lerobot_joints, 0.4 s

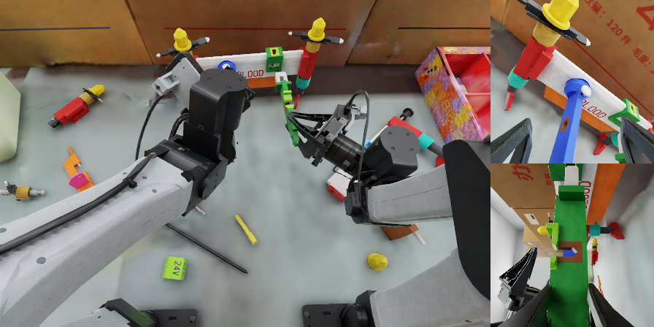R joints -6 104 24 80 -55 90, 367 -100 144, 65 76 -1, -1 0 -100, 29. L joints -31 88 48 17 -31 -54, 419 50 193, 94 4 -33, 25 -74 62, 76. Camera 80 6 553, 43 -1 -90, -3 -100 0
{"right_j1.pos": -6.2, "right_j2.pos": 104.4, "right_j3.pos": 23.9, "right_j4.pos": 79.8, "right_j5.pos": -55.4, "right_j6.pos": 89.7, "right_grip.pos": 30, "left_j1.pos": -30.5, "left_j2.pos": 87.5, "left_j3.pos": 48.0, "left_j4.pos": 16.6, "left_j5.pos": -30.9, "left_j6.pos": -53.6, "left_grip.pos": 77}

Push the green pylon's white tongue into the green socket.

{"right_j1.pos": -6.2, "right_j2.pos": 104.4, "right_j3.pos": 23.9, "right_j4.pos": 79.8, "right_j5.pos": -55.4, "right_j6.pos": 89.7, "right_grip.pos": 0, "left_j1.pos": -25.8, "left_j2.pos": 90.8, "left_j3.pos": 46.9, "left_j4.pos": 31.8, "left_j5.pos": -27.4, "left_j6.pos": -69.3, "left_grip.pos": 78}
